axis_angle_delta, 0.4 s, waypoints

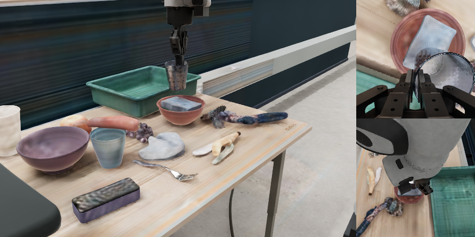R 622 -169 179, -6 9 -99, -38 92 11, 5. Camera 23 597 409, 57 -72 -40, -79 -62 0

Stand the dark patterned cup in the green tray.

position: 11.5 2.1 0.4; rotation: 0.07 -0.03 -1.00 24.3; gripper: 0.0
